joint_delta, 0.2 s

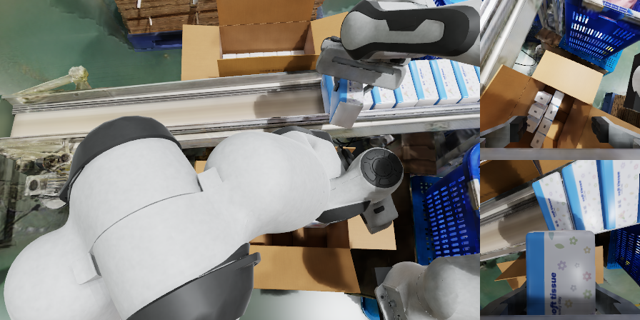R joints -11 13 24 -123 8 120 69, 484 -196 203, -31 15 -94, -29 -96 -6, 47. L joints -56 21 -8 -131 10 161 41, 231 -188 125, 8 -15 -99, -94 -34 -2, 78. Camera 49 80 906, 35 1 -94, -4 -100 -3

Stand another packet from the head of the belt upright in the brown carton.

R477483492473541474487496 L497482499522490465476501
